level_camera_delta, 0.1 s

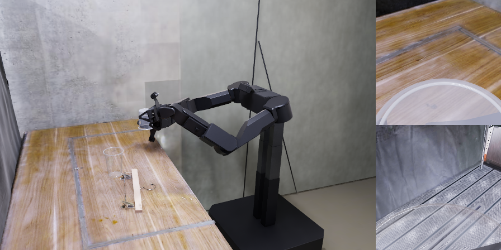R -224 612 1696, -42 -27 -87, 90 -1 -44, 70. L -227 568 1707, -92 26 30, 31 1 95, 68. Base. Camera 790, 0 34 94, 100 0 0

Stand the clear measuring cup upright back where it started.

R500500500500500500459 L500500500500500500467 B500500500
